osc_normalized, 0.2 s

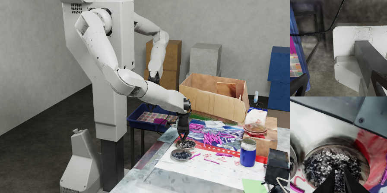R 520 -113 46, 1 -2 -100, -27 96 -2, 13. L 224 201 72, -2 0 -100, -1 -100 0, 89. Base. Camera 882 -1674 888, -34 88 -34, 93 36 0

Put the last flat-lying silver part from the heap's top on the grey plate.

[0.032, 0.012, -0.016, 0.001, -0.012, 0.003, 0.70, 0.000, 0.000, 0.000, 0.000, 0.000, 0.000, -0.98, 0.000, 0.000, 0.000]
